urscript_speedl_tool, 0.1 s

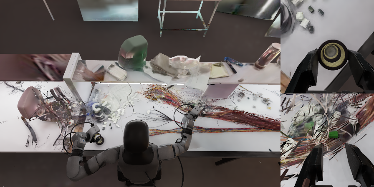R 436 1030 515, 59 57 57, 70 -1 -71, 36. L -283 995 319, 39 87 32, 64 0 -77, 48. Camera 1085, 1 83 56, 100 -1 0

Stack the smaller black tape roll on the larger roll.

speedl(in_tool([0.002, -0.005, -0.001, 0.00, 0.00, 0.00]), a=5) # right
rq_move(144) # right
speedl(in_tool([0.000, 0.000, 0.000, 0.00, 0.00, 0.00]), a=5) # left
rq_move(243) # left
